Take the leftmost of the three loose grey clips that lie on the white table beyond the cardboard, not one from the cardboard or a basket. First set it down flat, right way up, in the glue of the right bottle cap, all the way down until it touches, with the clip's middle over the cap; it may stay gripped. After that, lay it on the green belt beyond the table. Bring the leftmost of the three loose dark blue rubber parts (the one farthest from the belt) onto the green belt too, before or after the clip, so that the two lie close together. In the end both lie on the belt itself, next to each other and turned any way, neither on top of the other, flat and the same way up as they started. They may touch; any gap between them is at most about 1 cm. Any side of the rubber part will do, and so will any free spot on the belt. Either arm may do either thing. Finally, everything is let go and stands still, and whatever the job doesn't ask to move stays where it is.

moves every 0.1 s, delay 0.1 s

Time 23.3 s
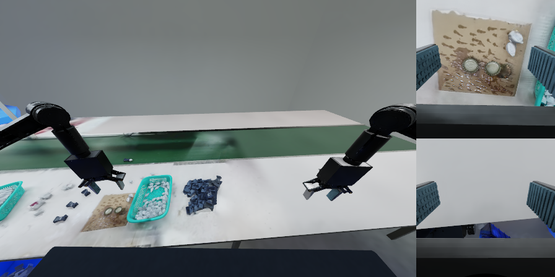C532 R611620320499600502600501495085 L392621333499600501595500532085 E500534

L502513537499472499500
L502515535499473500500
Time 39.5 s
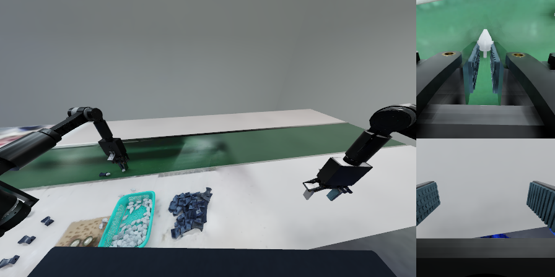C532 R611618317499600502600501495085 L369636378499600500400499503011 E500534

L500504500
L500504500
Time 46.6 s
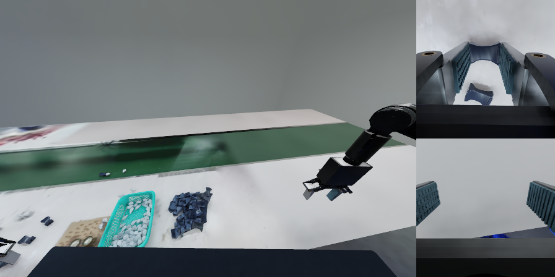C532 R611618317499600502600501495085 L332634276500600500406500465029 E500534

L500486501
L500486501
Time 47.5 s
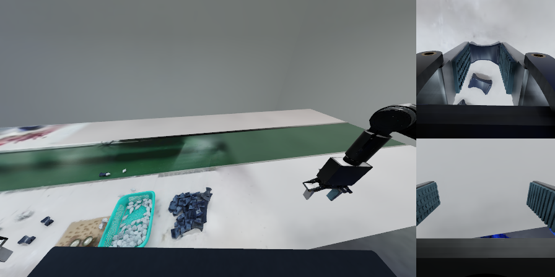C532 R611618317499600502600501495085 L331628277500600500406500465029 E500534

L492496511500508501500
L489494517500512501500
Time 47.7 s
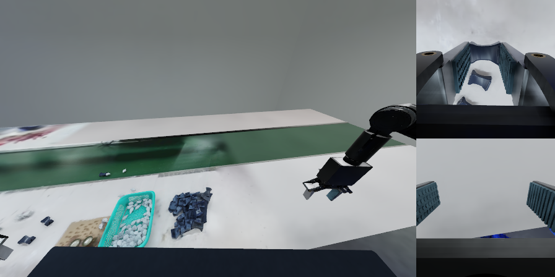C532 R611618317499600502600501495085 L330627279499600500404499471029 E500534

L487492523500516502500
L486490530500518502500
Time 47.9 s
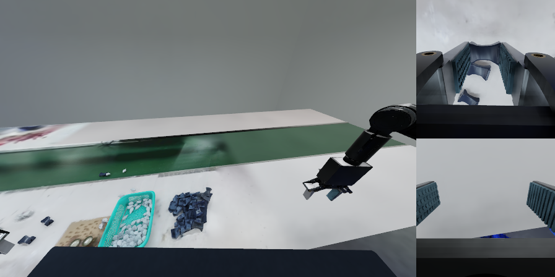C532 R611618317499600502600501495085 L327625284498600500401498483029 E500534

L487489536499521502500
L490488543499524503500
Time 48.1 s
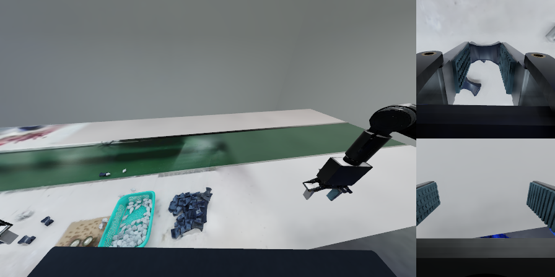C532 R611618317499600502600501495085 L324623292496600500400496499029 E500534

L494489548499526502500
L499490553499527502500
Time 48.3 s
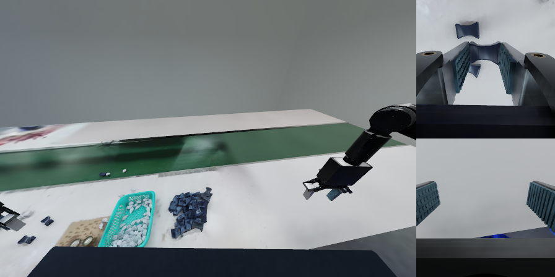C532 R611618317499600502600501495085 L323620302495600501402495520029 E500534

L505491558499528502500
L511494560499530501500
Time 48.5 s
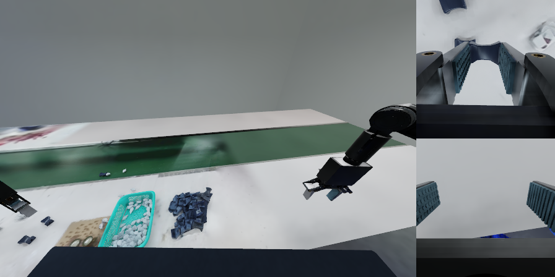C532 R611618317499600502600501495085 L324618314494600501409494540029 E500534

L518498562498530500500
L526501562498529500500
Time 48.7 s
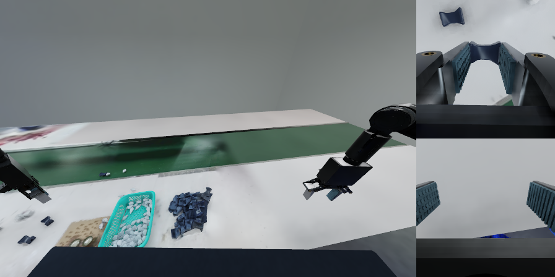C532 R611618317499600502600501495085 L327618328494600501421494561028 E500534

L533504561498530500500
L538507558498529500500
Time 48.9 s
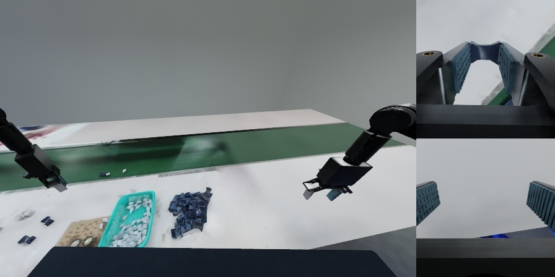C532 R611618317499600502600501495085 L334618341494600501437495577028 E500534

L543511554499527499500
L546513548499526498500
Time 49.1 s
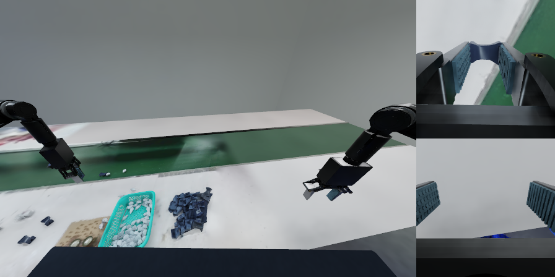C532 R611618317499600502600501495085 L341620350495600501450496587028 E500534

L547514543498524498500
L548515537498522499500
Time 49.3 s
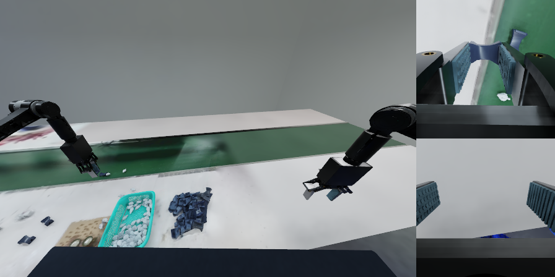C532 R611618317499600502600501495085 L353623362497600501472498596028 E500534

L546515531499520499500
L539514524500516498500
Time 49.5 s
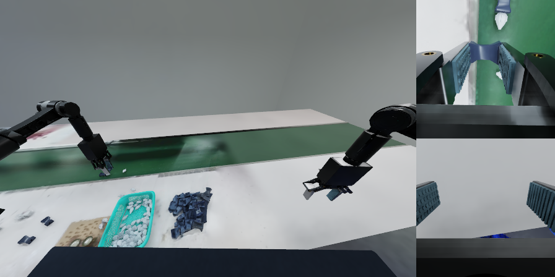C532 R611618317499600502600501495085 L363626368498600500488499599028 E500534

L533512518500513498500
L524509512499509499500
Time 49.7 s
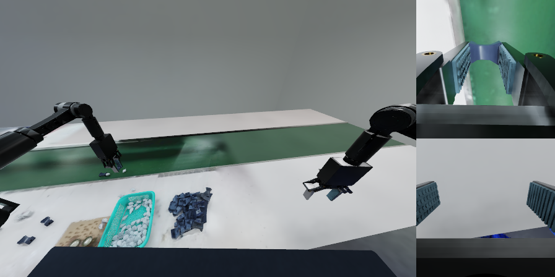C532 R611618317499600502600501495085 L369628371499600501496499600028 E500534

L514506506499505500500
L506502502
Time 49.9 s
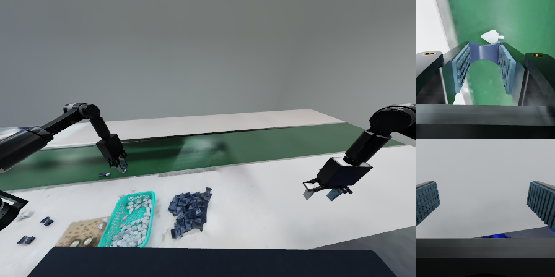C532 R611618317499600502600501495085 L374630374500600500502500600029 E500534

hold
hold
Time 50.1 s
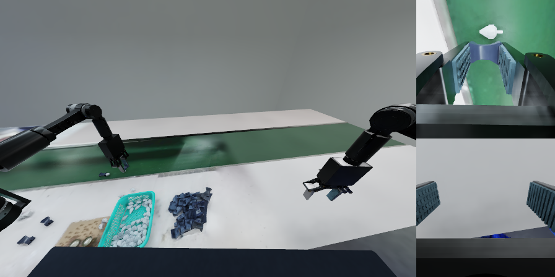C532 R611618317499600502600501495085 L374630374500600500502500600029 E500534

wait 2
L500504502500500500508
L499507504
